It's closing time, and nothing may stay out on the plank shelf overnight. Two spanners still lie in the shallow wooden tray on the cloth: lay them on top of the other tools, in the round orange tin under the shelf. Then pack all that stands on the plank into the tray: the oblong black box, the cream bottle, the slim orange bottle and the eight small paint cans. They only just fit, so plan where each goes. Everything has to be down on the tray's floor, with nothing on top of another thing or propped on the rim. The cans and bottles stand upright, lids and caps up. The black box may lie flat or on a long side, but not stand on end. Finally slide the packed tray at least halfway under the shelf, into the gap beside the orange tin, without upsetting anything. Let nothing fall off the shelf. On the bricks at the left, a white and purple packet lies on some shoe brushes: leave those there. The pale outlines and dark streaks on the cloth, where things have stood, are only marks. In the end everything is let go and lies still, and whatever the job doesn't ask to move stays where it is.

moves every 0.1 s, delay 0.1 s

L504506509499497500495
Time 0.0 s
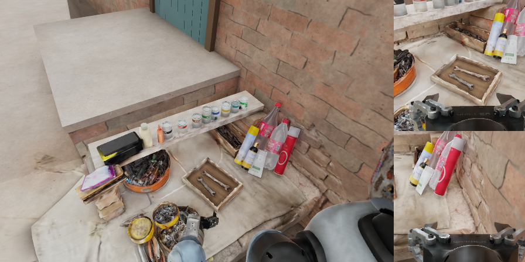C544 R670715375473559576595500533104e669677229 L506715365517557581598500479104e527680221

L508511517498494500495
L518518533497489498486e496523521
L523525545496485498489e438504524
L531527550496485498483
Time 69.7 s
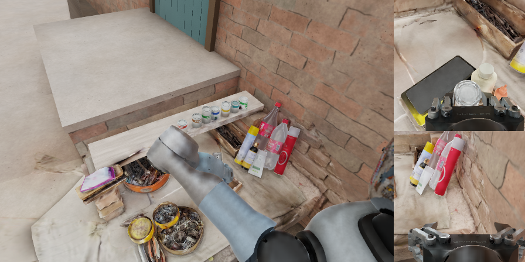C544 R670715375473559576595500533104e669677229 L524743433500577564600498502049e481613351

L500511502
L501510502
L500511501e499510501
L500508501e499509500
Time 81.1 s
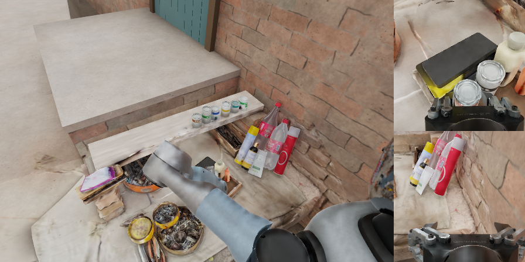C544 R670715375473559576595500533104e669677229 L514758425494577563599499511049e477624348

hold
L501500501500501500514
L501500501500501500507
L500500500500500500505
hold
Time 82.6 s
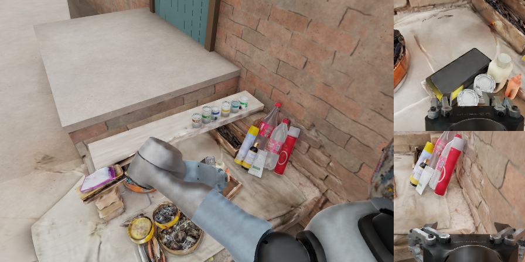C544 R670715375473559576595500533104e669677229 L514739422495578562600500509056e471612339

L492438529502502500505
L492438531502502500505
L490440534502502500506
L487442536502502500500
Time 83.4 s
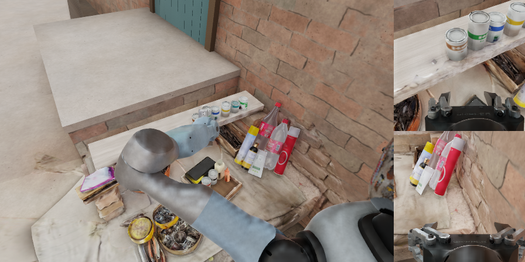C544 R670715375473559576595500533104e669677229 L507693448500578563600501499063e470595328

L485457540e512489511
L485465534502501501500
L491478522
L492484515
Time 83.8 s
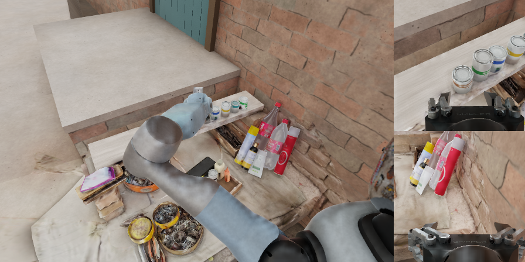C544 R670715375473559576595500533104e669677229 L504680460502577564600501496063e474590332

L496493507e507492504
L499497503e505493502
hold
hold
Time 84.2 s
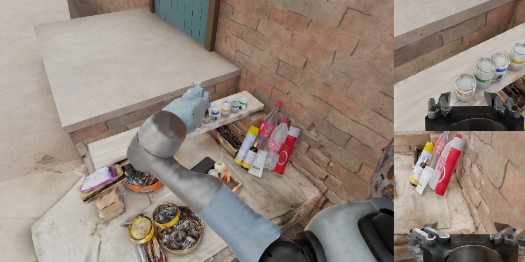C544 R670715375473559576595500533104e669677229 L502676464502576564600501496063e476588334

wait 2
L500503504
L500508508
L500519514
L500525519e516505524
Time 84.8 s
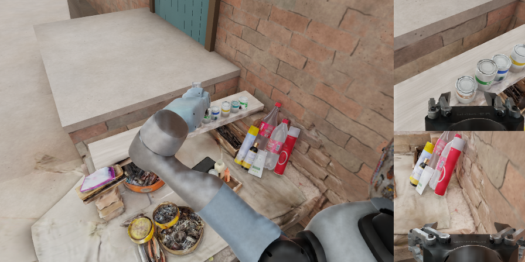C544 R670715375473559576595500533104e669677229 L502678467502576565600501496063e478589336

L500525518e517505524
L498522516
L497517512
L499514508
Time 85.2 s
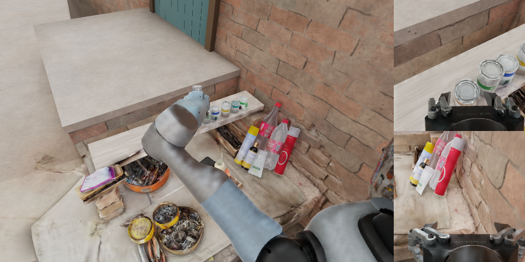C544 R670715375473559576595500533104e669677229 L502685473502576565600501496063e483591343

L500508505
L501505503
L501502502500500500474e505497504
L501502501500500500474e505497503
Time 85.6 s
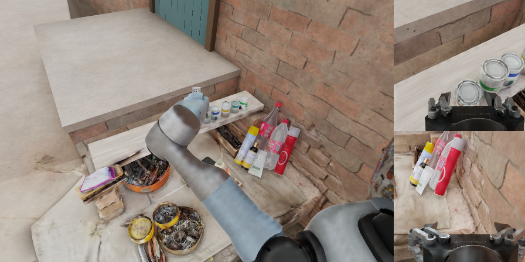C544 R670715375473559576595500533104e669677229 L502688475502576565600501496063e484593346

L499501500499500500480
L499500500500500500488
L500500500500500500488
L500501500500500500488
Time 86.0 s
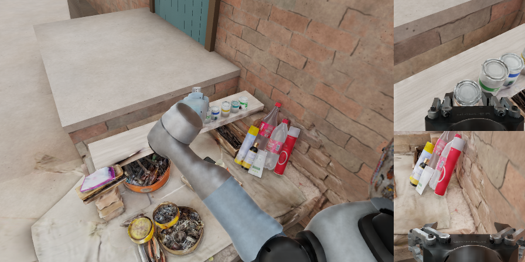C544 R670715375473559576595500533104e669677229 L502689476502576564600501496049e485592347

hold
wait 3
L500493496
L500486493
L507478482
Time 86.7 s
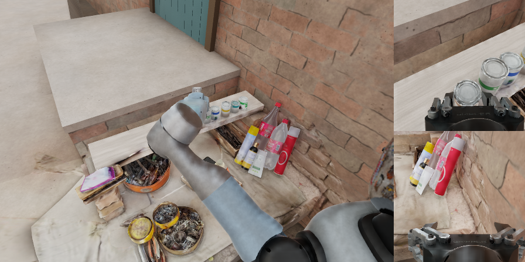C544 R670715375473559576595500533104e669677229 L502689475502577564600501496049e485592346

L514476471500499500490
L527490458500498499490
L535503451500498499490
L538523448498498499490
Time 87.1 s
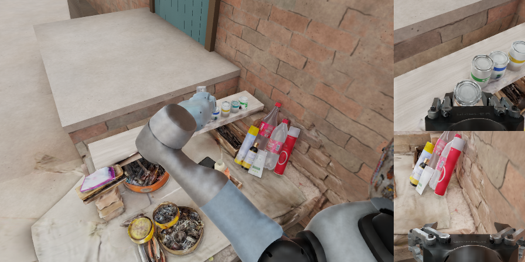C544 R670715375473559576595500533104e669677229 L506681465499576565600502499049e481586338

L535531452499497499490
L531542455499497499490
L529550457498497498490
L527555458497497499490
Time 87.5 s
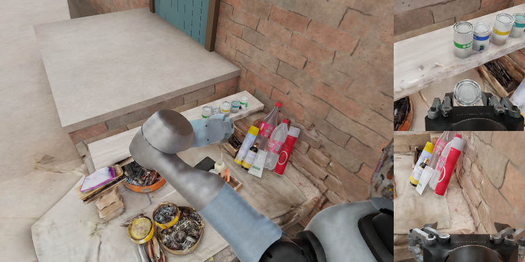C544 R670715375473559576595500533104e669677229 L519694446496576565600500505049e478587335

L526555459498497499490
L527555460498497499490e504527522
L526556459498497499490e506532525
L527556462498497499490
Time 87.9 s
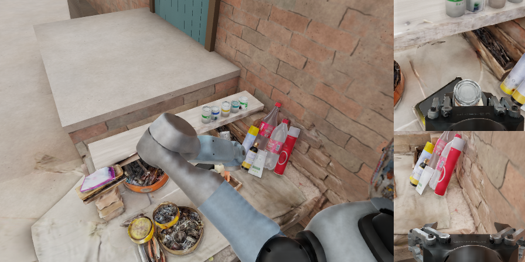C544 R670715375473559576595500533104e669677229 L528714431493576564599499511049e480596343

L526556462498497499490
L521548469
L517540474498499500490
L510526484
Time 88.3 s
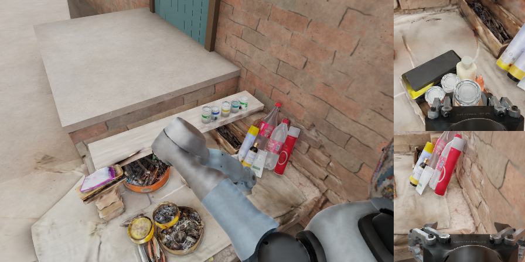C544 R670715375473559576595500533104e669677229 L536734419491577563599498516049e485608353

L507517490e499520504
L502506497e495513498
L500503498
hold
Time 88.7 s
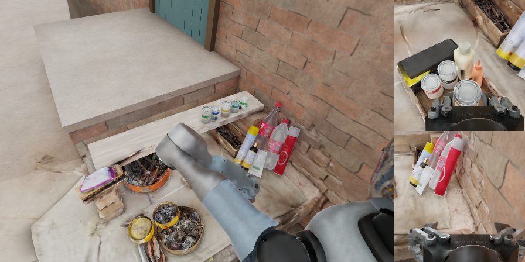C544 R670715375473559576595500533104e669677229 L539740415491578562599499516049e486614356

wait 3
L498506513500499499490
L495512526
L493514532
L495513529
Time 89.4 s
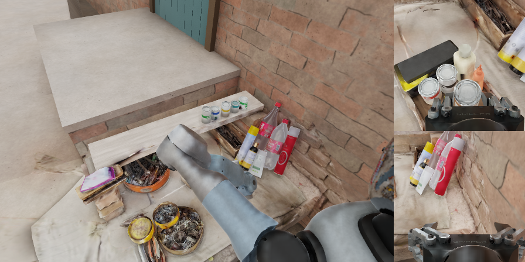C544 R670715375473559576595500533104e669677229 L537743421491578562599498516049e487616357

L497509518
L498511510
L500515505
L501513503
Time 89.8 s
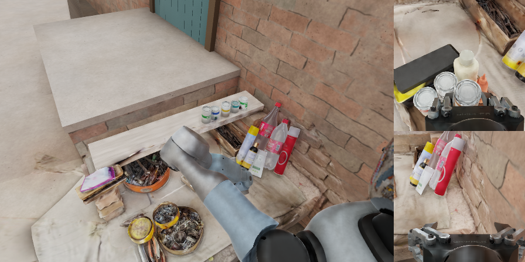C544 R670715375473559576595500533104e669677229 L536748428491578562599498517049e489620358

L501510503
L502509503e501511501
L502510502e501511501
L501508501
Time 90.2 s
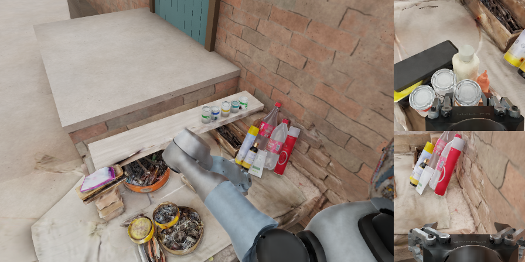C544 R670715375473559576595500533104e669677229 L536752429491578562599498517049e490624359

L500504502
L502503502
L502505502
L503506501
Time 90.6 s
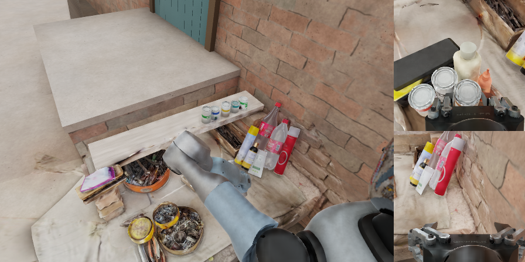C544 R670715375473559576595500533104e669677229 L536754429491578562599498517049e490626360

L503506501
L503503501
L502501501
L502500501
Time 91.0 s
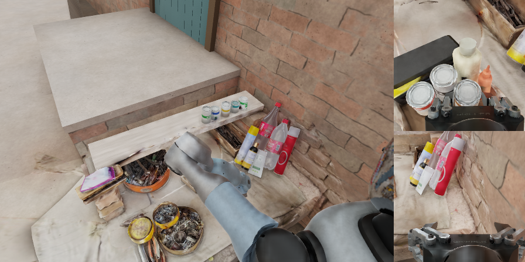C544 R670715375473559576595500533104e669677229 L536756429491578562599498517049e491627360

L502500501
L502500501
L502499501
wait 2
L501500500500500500514
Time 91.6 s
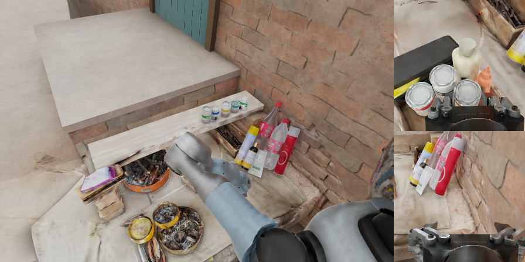C544 R670715375473559576595500533104e669677229 L536756429491578562599498517049e491627360

L501500500500500500507
L500500500500500500505
hold
hold
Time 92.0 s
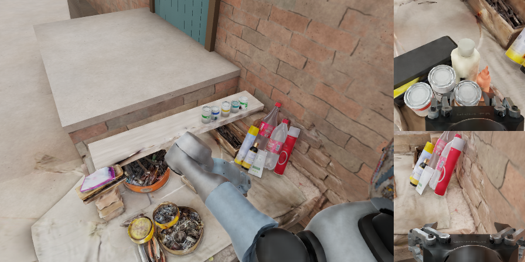C544 R670715375473559576595500533104e669677229 L537756430491578562599498517057e491627360

hold
L500494494
L501487489
L501473486
L501463485500501500500
L496449502500504500500
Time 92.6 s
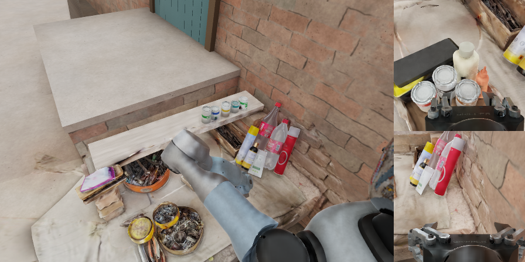C544 R670715375473559576595500533104e669677229 L537749426491578562599498517056e488621358

L491442517500506501500
L485435529502506501500e476464470
L486436528501506500500e477470468
L485437531501506499505
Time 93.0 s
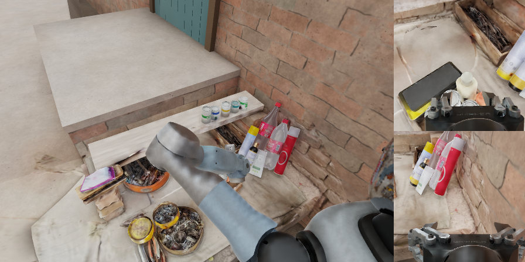C544 R670715375473559576595500533104e669677229 L533727431495578562600500508056e481607349

L485436534502506500505
L480439537502505501506
L480441539502505500500
L478443542502505500500
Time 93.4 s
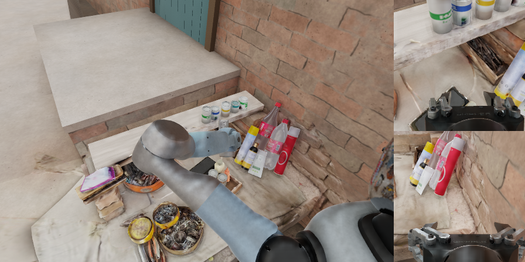C544 R670715375473559576595500533104e669677229 L528704444502578562600500498062e476597340

L476444543502506500500
L475446546502506501500e504489498
L473448548502506501500
L477457542502505501500
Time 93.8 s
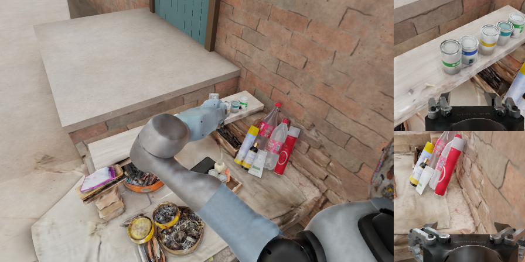C544 R670715375473559576595500533104e669677229 L520683460508578562599500487063e477592337

L478465535502503501500
L487478523e516485509
L490486516e516484507
L494494507
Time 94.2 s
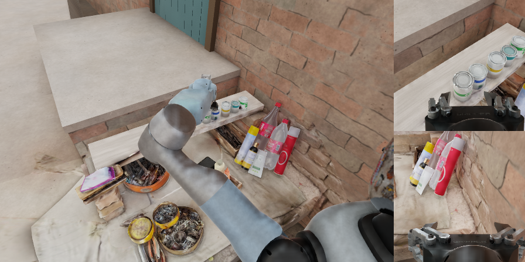C544 R670715375473559576595500533104e669677229 L514672472511577563598501482063e481588341

L495497503
hold
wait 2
L501504503
L502509507
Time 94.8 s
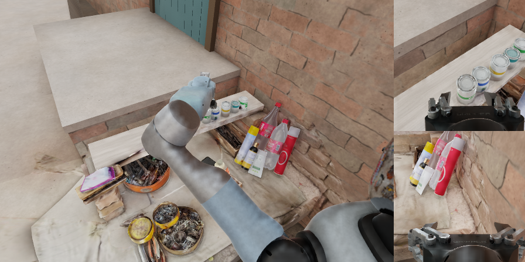C544 R670715375473559576595500533104e669677229 L513671473510577563598501483063e484587342

L503519514500501500500
L503525518e518505522
L502525518e520505522
L500522516
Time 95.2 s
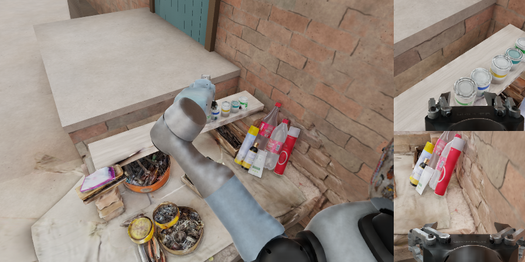C544 R670715375473559576595500533104e669677229 L515677479511576564598501481063e488589347

L499517512
L500513509
L500508506
L501505504e510497506
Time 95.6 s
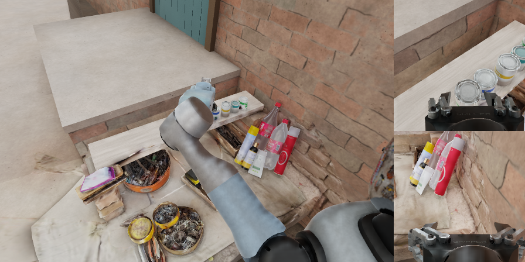C544 R670715375473559576595500533104e669677229 L515683483510577563598502482063e492591352

L501503502500500499474e508495504
L498500501500500500474
L497499500500500500480
L499500500500500500488
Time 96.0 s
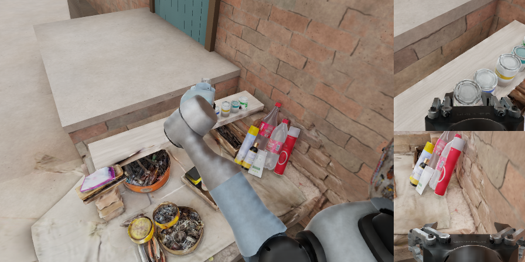C544 R670715375473559576595500533104e669677229 L515684484511577563598501482049e494591354

L499499500500500500488
L499500500500500500488
L499500500
hold
L500500500
L500500500
L499492497
L499485493
L501479478501499500490
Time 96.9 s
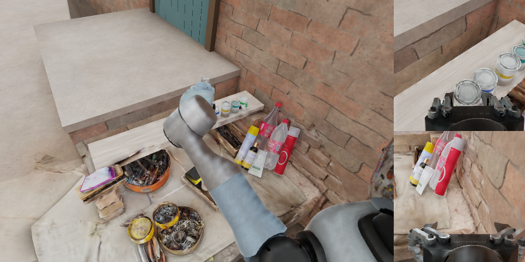C544 R670715375473559576595500533104e669677229 L515682483511577563598501482049e493589352

L505479463
L512492446499498499490e481473462
L517504437499497499490e480478461
L518524435498498499490
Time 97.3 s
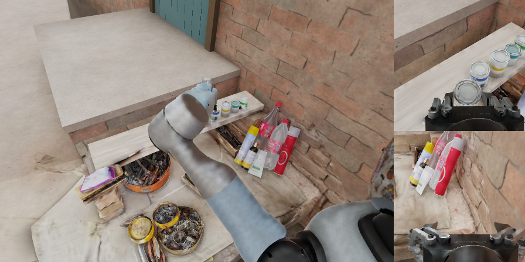C544 R670715375473559576595500533104e669677229 L515676468508576565599501486049e487582341

L517534439498498499490
L516545442498497499490
L516549445498497499490
L514554446497497499490
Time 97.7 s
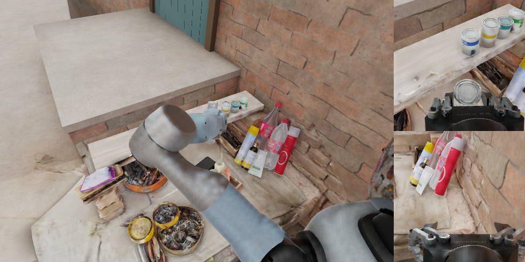C544 R670715375473559576595500533104e669677229 L519686449506576565600500491049e480580332

L513555446498497499490e484525499
L513556447498497499490e484529503
L515557447497497498490
L514557449497497498490
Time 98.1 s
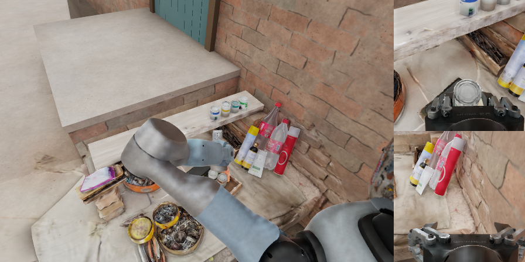C544 R670715375473559576595500533104e669677229 L523709427502576565600499497049e474590332

L511559449497496499490
L509551457498497499490
L510543464e500529515
L506528477498499500490e499522509
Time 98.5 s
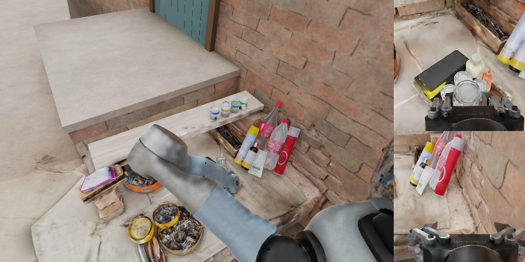C544 R670715375473559576595500533104e669677229 L526729411501577564600498502049e474600338

L505519483
L504507494
L503504496
L502501498
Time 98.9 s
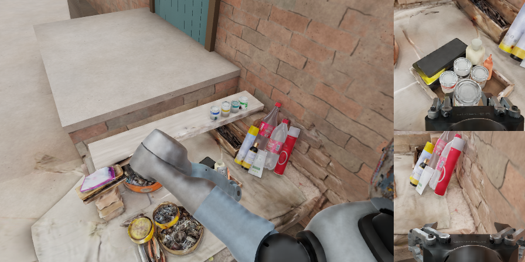C544 R670715375473559576595500533104e669677229 L527735406500578563600498503049e473606340

L502500499
L502500499
L502500499
L502500499
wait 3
L500506513
L500512526
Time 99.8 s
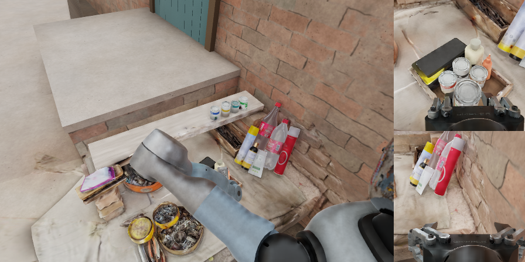C544 R670715375473559576595500533104e669677229 L527735406500578563600498503049e474606341

L498514534
L497514531
L497509520
L497512511
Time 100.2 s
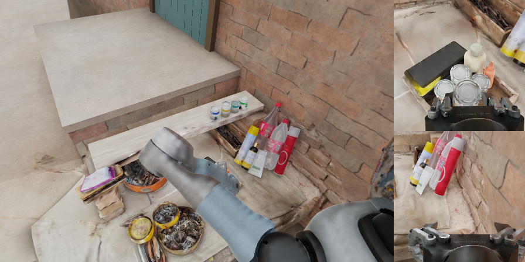C544 R670715375473559576595500533104e669677229 L528740417500578563600498502049e478610347

L499516506
L499513504
L499510504e499511502
L499509504e499510501
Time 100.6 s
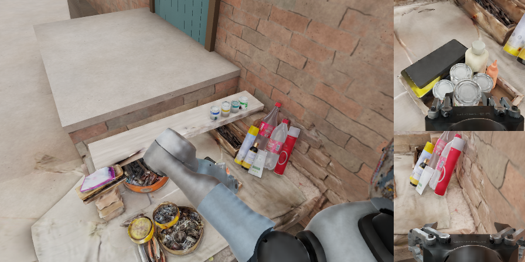C544 R670715375473559576595500533104e669677229 L527745419500578562600498502049e479613349

L497510503
L497507503
L499503503
L500503503
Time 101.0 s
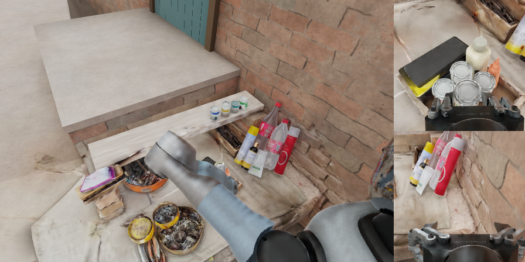C544 R670715375473559576595500533104e669677229 L527749420500578562600498503049e479616350

L500505503
L500506502
L499506502
L500503503
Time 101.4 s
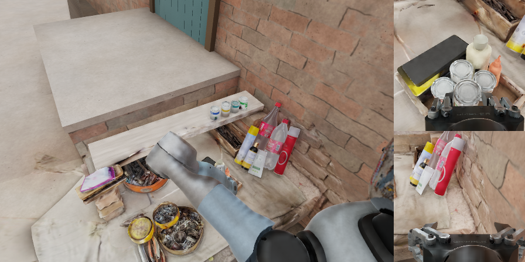C544 R670715375473559576595500533104e669677229 L527751420500578562600498503049e480618351

L499501502
hold
hold
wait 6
L500500500500499500514
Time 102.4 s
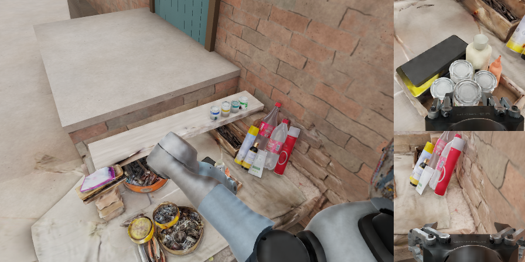C544 R670715375473559576595500533104e669677229 L527751421500578563600498503049e480618351

L500500500500499500507
L500500500500500500505
hold
hold
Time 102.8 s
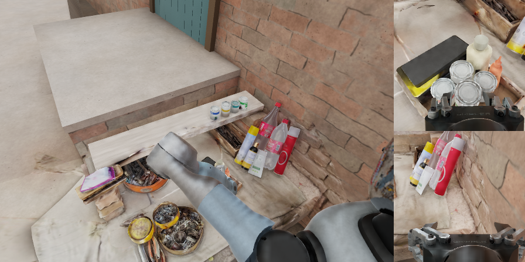C544 R670715375473559576595500533104e669677229 L527751421500578563600498503057e480618351

hold
L500494495
L500487489
L501473487500501500500
L501462488500502500500
L500450510501507500500
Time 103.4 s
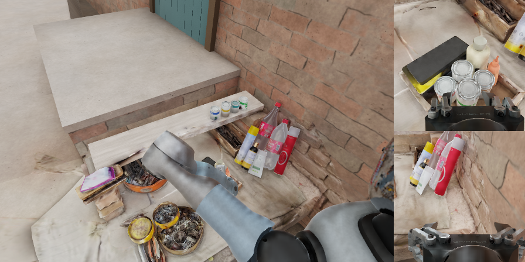C544 R670715375473559576595500533104e669677229 L527744417500578562600498502056e477613347

L499444529501511500500e485467470
L495438544502512500500e487470470
L493437546503512500500
L493439549503511500506
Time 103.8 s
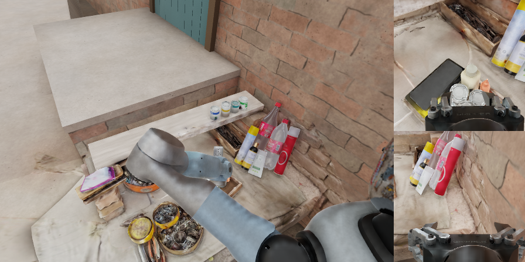C544 R670715375473559576595500533104e669677229 L527724426510579561599498486056e473601337

L492442550503511501506
L492444553503511501506
L491447555503511501500
L490450558503511501500e514492514
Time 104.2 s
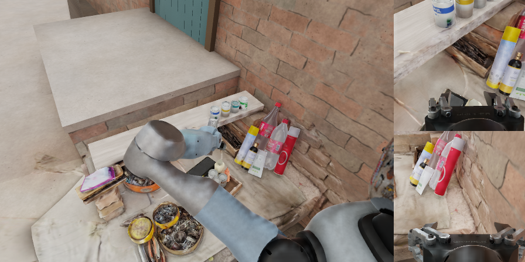C544 R670715375473559576595500533104e669677229 L526706441520578559596498471062e474593334

L490452559502511501500e518494520
L490456560502511501500
L489458562502511502500
L488466554502509501500
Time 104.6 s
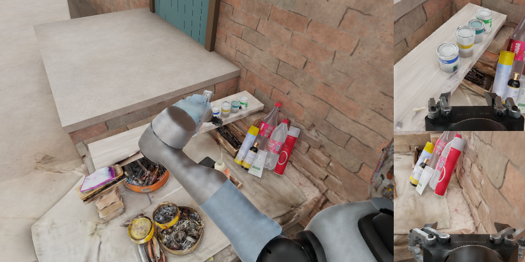C544 R670715375473559576595500533104e669677229 L524688463530577556589499454063e481590342

L489472546502506501500
L490484530501503501500
L494489520501502501500
L496495509
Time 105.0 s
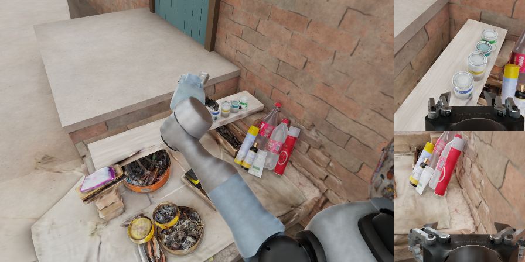C544 R670715375473559576595500533104e669677229 L522677480535577553583500444063e492593353

L499498504e506498503
Le505497502
hold
L501498501
